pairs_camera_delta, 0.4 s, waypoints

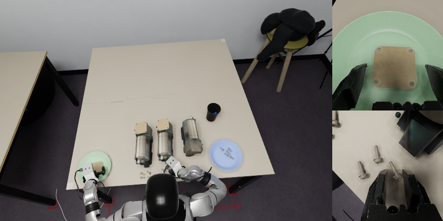R 28 337 1145, -42 9 90, 67 -64 38, 20. L -397 331 1138, -17 -31 93, 97 -22 10, 81. Camera 1174, -2 -52 -85

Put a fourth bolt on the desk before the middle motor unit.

R: position x=+50 y=-9 z=-21 rotation rx=+2.1 ry=-1.8 rz=+0.9 grip=-1 | L: grip=+1
